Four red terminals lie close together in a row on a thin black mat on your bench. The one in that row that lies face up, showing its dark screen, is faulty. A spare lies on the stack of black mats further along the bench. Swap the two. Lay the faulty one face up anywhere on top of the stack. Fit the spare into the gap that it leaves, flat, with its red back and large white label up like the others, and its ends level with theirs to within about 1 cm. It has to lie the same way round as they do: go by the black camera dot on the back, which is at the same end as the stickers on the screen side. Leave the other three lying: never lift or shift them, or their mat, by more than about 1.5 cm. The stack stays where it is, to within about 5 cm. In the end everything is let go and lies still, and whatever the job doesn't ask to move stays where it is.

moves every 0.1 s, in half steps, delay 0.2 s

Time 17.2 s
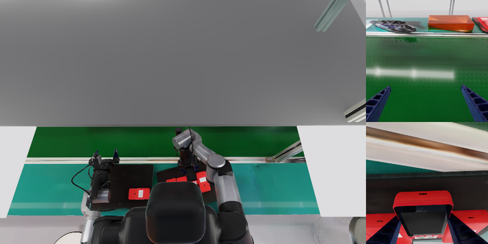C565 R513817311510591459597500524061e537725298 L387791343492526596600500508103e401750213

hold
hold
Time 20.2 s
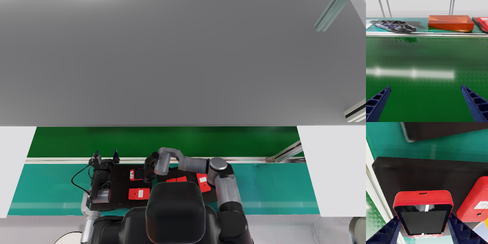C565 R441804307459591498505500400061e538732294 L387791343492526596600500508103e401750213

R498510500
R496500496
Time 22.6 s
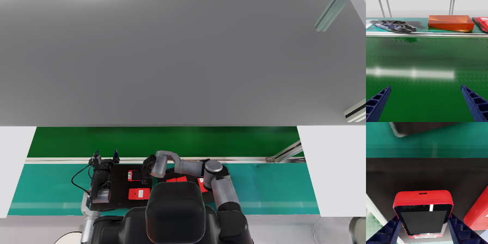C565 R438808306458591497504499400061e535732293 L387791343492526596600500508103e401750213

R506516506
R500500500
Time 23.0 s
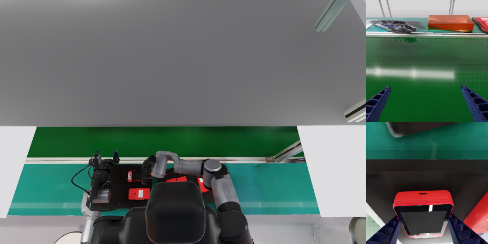C565 R438809306458591497504499400061e534732293 L387791343492526596600500508103e401750213

hold
R502504502
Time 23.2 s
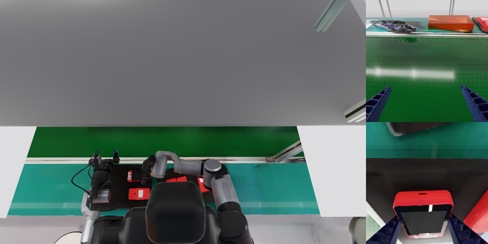C565 R438809306458591497505499400061e534732293 L387791343492526596600500508103e401750213

R502504502
R502502502500500500520
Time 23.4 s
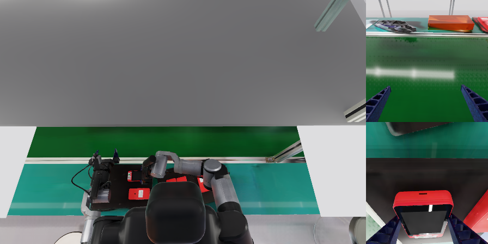C565 R438809306458591497505499400061e534732293 L387791343492526596600500508103e401750213

R504500502500500500520
R504498502500500500515
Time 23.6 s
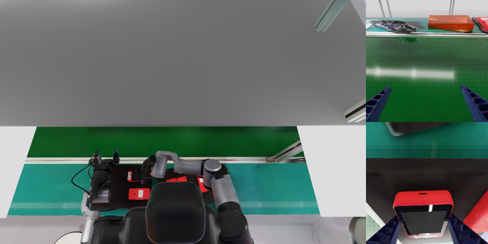C565 R437809306457590497505499400071e534732293 L387791343492526596600500508103e401750213

R504498502
R508478498
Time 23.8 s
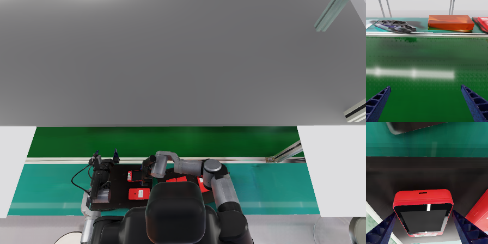C565 R437808306457590497505499400079e534732293 L387791343492526596600500508103e401750213

R512460495e517474521
R513454467502502498508e525478519
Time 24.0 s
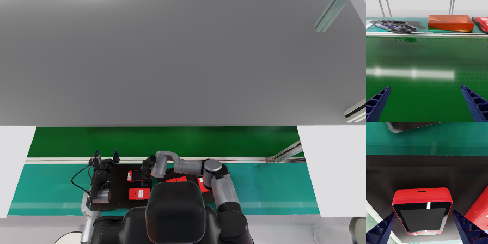C565 R438805305457590496504498400080e536730295 L387791343492526596600500508103e401750213

R517462437502502498508
R518478401502498498505
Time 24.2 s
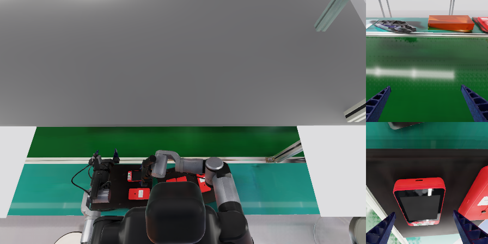C565 R439801303458591498502499400083e538729296 L387791343492526596600500508103e401750213

R519494391
R514500409
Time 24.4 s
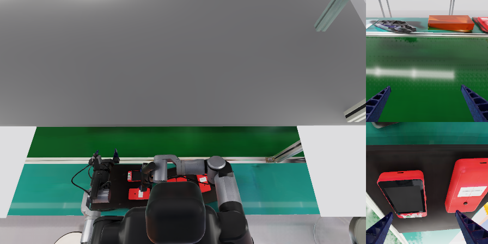C565 R440798294458591499502499400088e539729296 L387791343492526596600500508103e401750213

R511502439500498500500
R507504472
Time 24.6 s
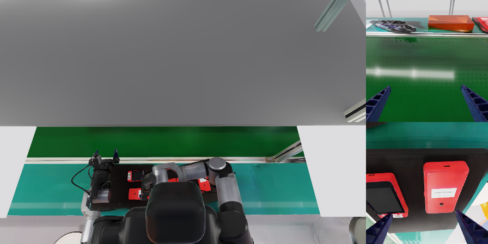C565 R441798283458591498502499400088e540731295 L387791343492526596600500508103e401750213

R505504488
R504504500
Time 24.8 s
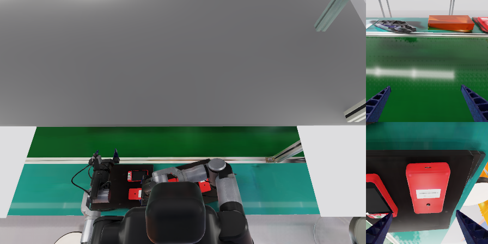C565 R442798280458591498503499400088e541732294 L387791343492526596600500508103e401750213

R504504502
R504504502
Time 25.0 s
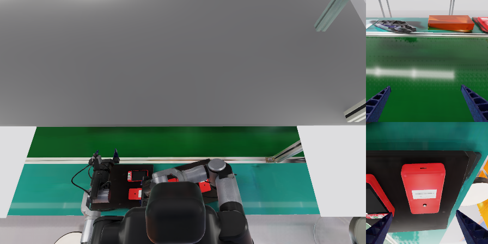C565 R442798280458591498503499400088e541732294 L387791343492526596600500508103e401750213

R504504502
R504504502
R504504502
R502504500
R502504500
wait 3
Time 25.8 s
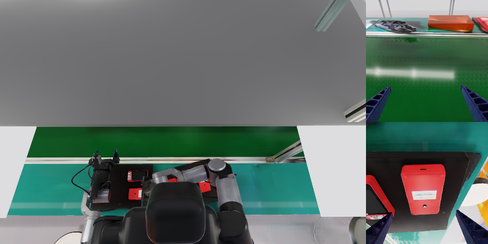C565 R442798280458591498503499400088e541732294 L387791343492526596600500508103e401750213

R502508502
R502516502
R500530500
R500540500500502500500
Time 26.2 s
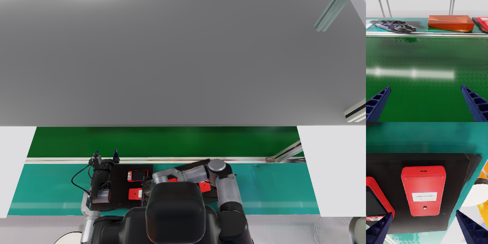C565 R442801281458591499503500400088e541733293 L387791343492526596600500508103e401750213

R502540498
R502538498
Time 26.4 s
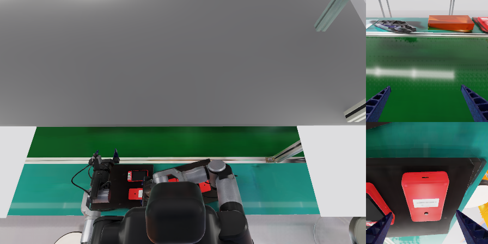C565 R442805281458591499502500400088e541735292 L387791343492526596600500508103e401750213

R500524498
R500514498
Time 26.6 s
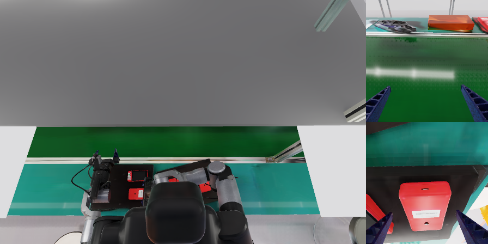C565 R443808281458591499502500400088e541736291 L387791343492526596600500508103e401750213

R496504498500500500460
R498502498500500500460
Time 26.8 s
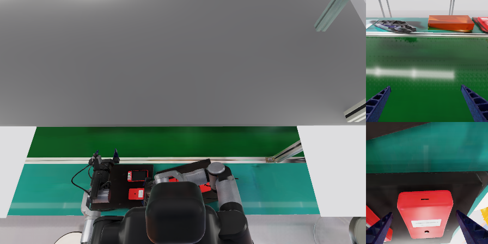C565 R443809281458591499502500400088e541736291 L387791343492526596600500508103e401750213

R498500498500500500470
R498500500500500500485
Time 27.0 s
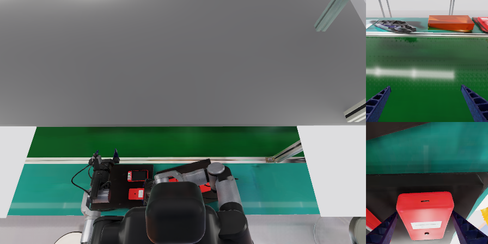C565 R443810280459591499502500400061e541737291 L387791343492526596600500508103e401750213

R498500500500500500484
R498500500500500500484
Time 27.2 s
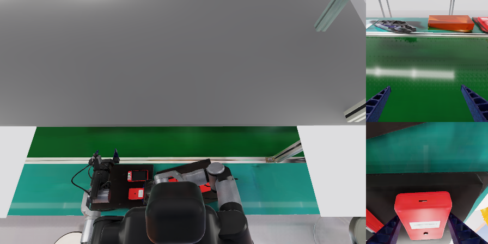C565 R443810280459591499502500400061e541737291 L387791343492526596600500508103e401750213

R498486500
R498472500
R508452506500490502490
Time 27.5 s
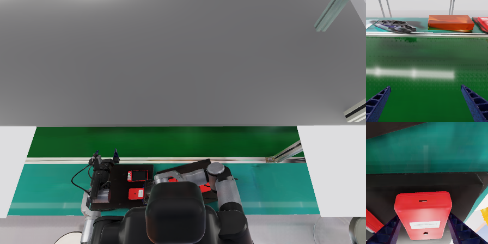C565 R443809280459591499501500400061e541736291 L387791343492526596600500508103e401750213

R521440513500482502490
R549454530502464502490
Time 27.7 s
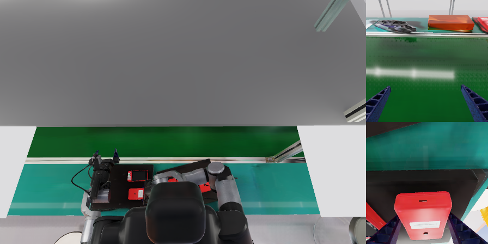C565 R444805280459591497505499400061e542734293 L387791343492526596600500508103e401750213

R572470535502444502490
R586490548502442500490
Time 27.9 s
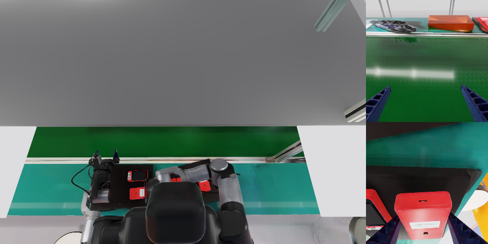C565 R451800282461591489525499403061e548727297 L387791343492526596600500508103e401750213

R550492536502464502490e534482506
R554498536500464502490e526492501
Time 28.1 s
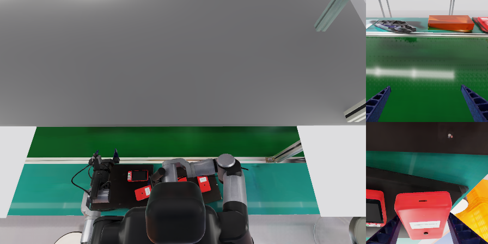C565 R459799286464591482544500410061e553724299 L387791343492526596600500508103e401750213

R543496518498468502490
R562502541502464500490
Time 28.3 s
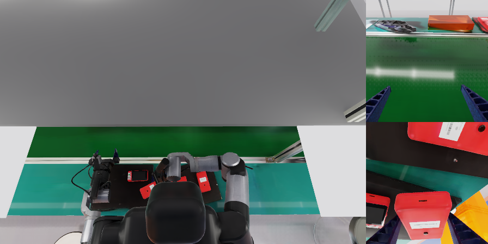C565 R465799288466591477556500417061e556722299 L387791343492526596600500508103e401750213

R541496520500466502490
R562500539500462498490
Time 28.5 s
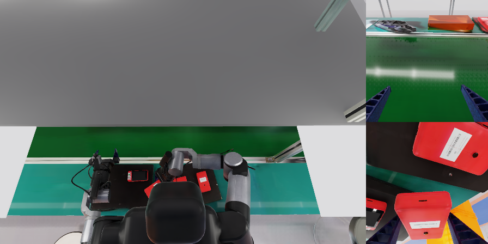C565 R469799289469591472566500425061e557721299 L387791343492526596600500508103e401750213

R586500538498434500490
R601506555500432500490
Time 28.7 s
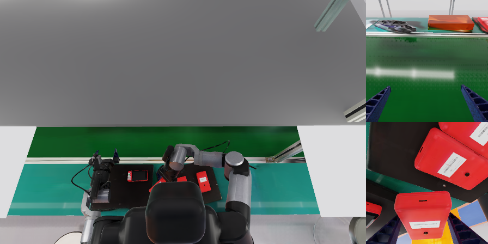C565 R476800292474591468577500436061e557720300 L387791343492526596600500508103e401750213

R598508550500432500490e478498505
R598510548500430500490
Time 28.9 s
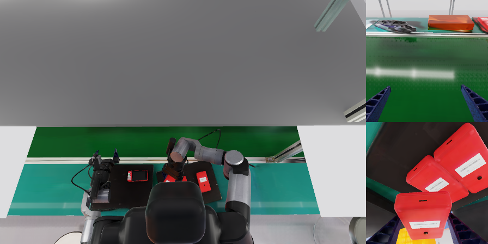C565 R490801299486591461594500466061e555719301 L387791343492526596600500508103e401750213

R592510544498434500490
R592512544500436498490
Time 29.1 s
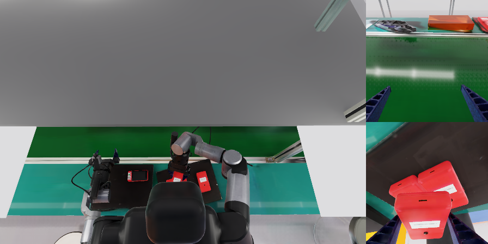C565 R501802303497591458600500493061e552718301 L387791343492526596600500508103e401750213

R567510531500454498490
R541504520500472498490
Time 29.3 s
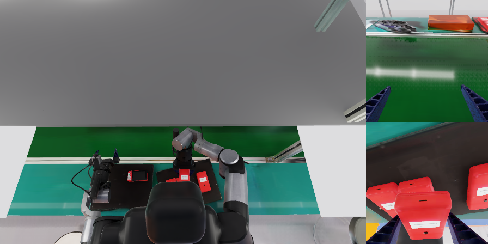C565 R508804307505591459599500512061e550718302 L387791343492526596600500508103e401750213

R516500509500486500490
R504498502
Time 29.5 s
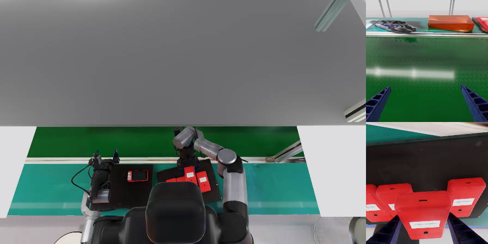C565 R513804309510591459597500523061e549717302 L387791343492526596600500508103e401750213

hold
hold
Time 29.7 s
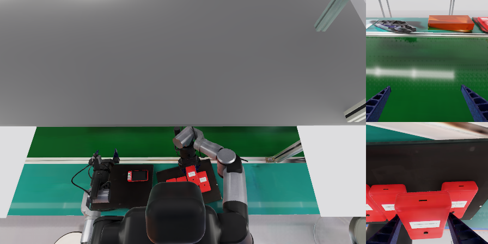C565 R514804309510591460597500524061e549717302 L387791343492526596600500508103e401750213

hold
hold
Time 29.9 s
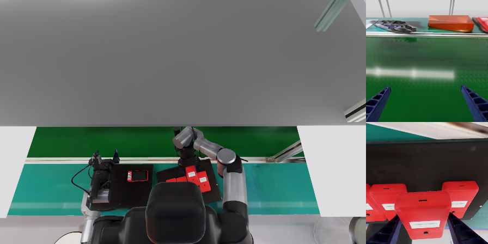C565 R514804309510591459597500524061e548717302 L387791343492526596600500508103e401750213

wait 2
R498506504
R496514510500502498490
R495526512
R497532514502502498490
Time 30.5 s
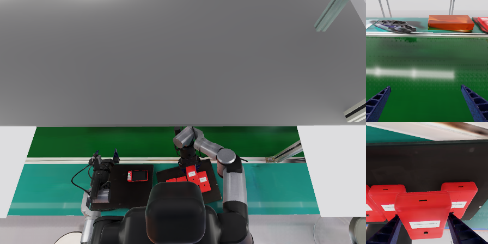C565 R513806310510591459597499523061e547718302 L387791343492526596600500508103e401750213

R498534510
R500536504
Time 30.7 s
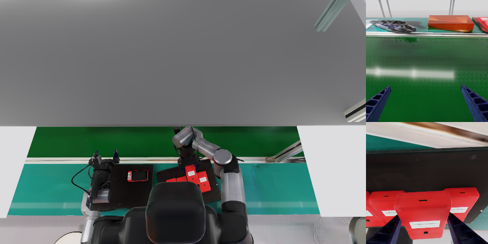C565 R513809311511591460597499523061e544719301 L387791343492526596600500508103e401750213

R500532500
R500530498
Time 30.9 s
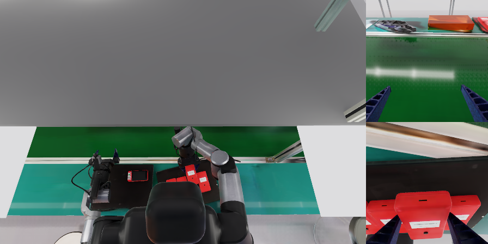C565 R513812312511591460597499523061e541721300 L387791343492526596600500508103e401750213

R498522500
R500514500
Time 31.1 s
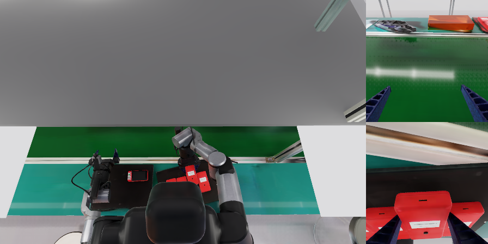C565 R513815312511591460597498523061e538722299 L387791343492526596600500508103e401750213

R500506500500500498516
R500504498500500498516
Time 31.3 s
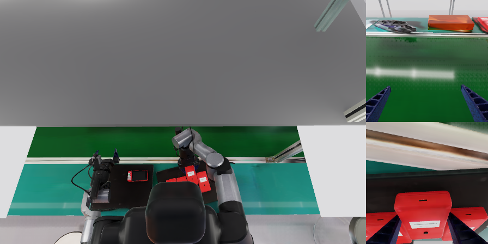C565 R513816312511591460597498522062e537723299 L387791343492526596600500508103e401750213

R498502498500500500512
hold
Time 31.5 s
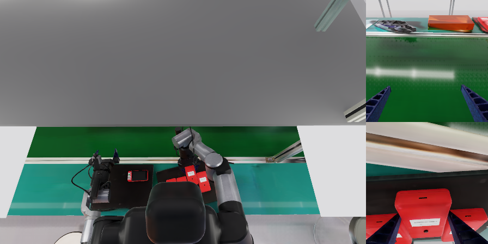C565 R513817312511591459597498522074e536723299 L387791343492526596600500508103e401750213

hold
hold
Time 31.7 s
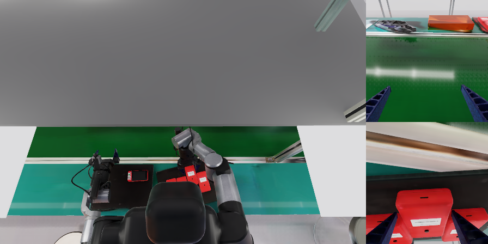C565 R513817312511591460597498522076e536723299 L387791343492526596600500508103e401750213

hold
R498502510510500504500
R497502520522500505500
R492500536543496512500
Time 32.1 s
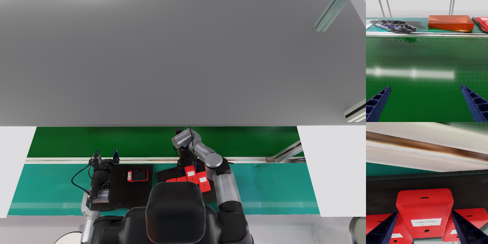C565 R513817313510592463598498521076e540723299 L387791343492526596600500508103e401750213

R484500549559492517500
R486498541553492518500
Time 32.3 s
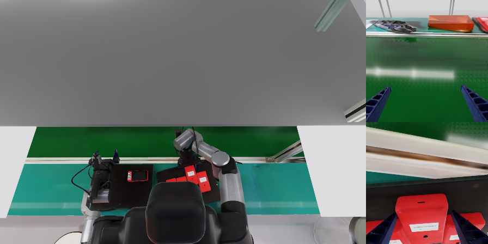C565 R512817320506598484598498520076e553719301 L387791343492526596600500508103e401750213

R483498525541492514500
R491500512524494507460
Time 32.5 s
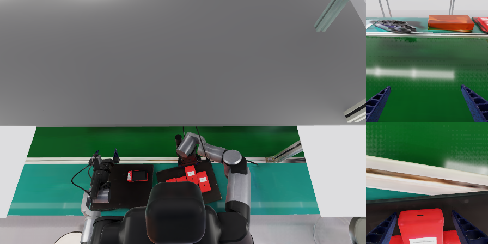C565 R511817324501600499598499522076e559718301 L387791343492526596600500508103e401750213

R496502498508496504460
R502502492502500500471
